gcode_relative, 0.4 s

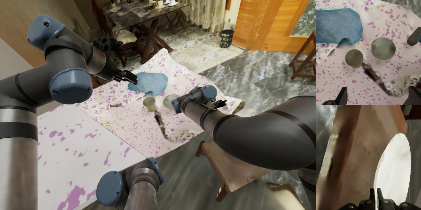R 500 -96 51, -32 -74 -59, -22 -55 81, 6. L 378 366 459, 49 0 -87, 1 -100 0, 87. Camera 70 2 785, 51 41 -75, 41 -89 -20

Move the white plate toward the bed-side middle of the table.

T1 G91 G1 X-1.6 Y0.7 Z0.3 A0.2 B-0.3 C-0.2 S0.1
